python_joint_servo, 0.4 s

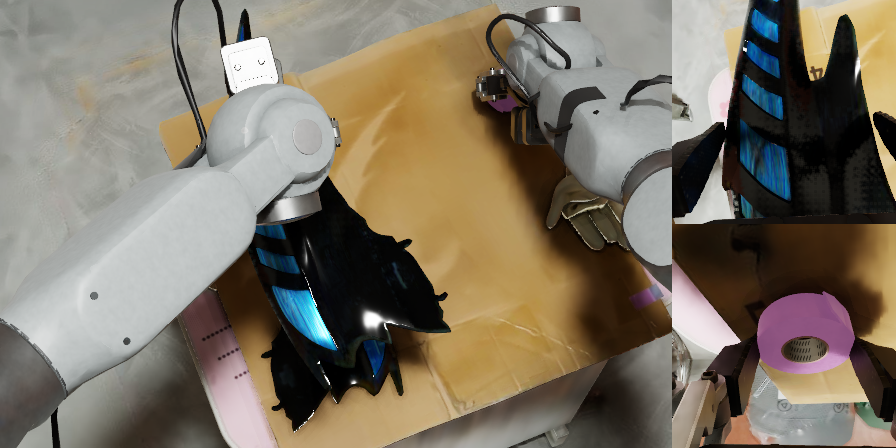R joints 11 68 -103 18 -36 32 -10, 750 -438 36, 47 -16 -87, 31 95 0, 57. L joints -36 -79 75 -75 -149 25 -55, 649 -69 286, 45 -12 -88, -19 -98 3, 91. Camera 104 86 1271, 40 -17 -90, -39 -92 0
right.servo_j([0.197, 1.186, -1.804, 0.307, -0.629, 0.555, -0.178])
right.gripper.move(0.057)
left.servo_j([-0.629, -1.380, 1.316, -1.308, -2.602, 0.440, -0.966])
left.gripper.move(0.091)

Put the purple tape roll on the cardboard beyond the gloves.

right.servo_j([0.197, 1.186, -1.804, 0.308, -0.629, 0.554, -0.178])
right.gripper.move(0.078)
left.servo_j([-0.628, -1.379, 1.313, -1.307, -2.599, 0.441, -0.967])
left.gripper.move(0.080)
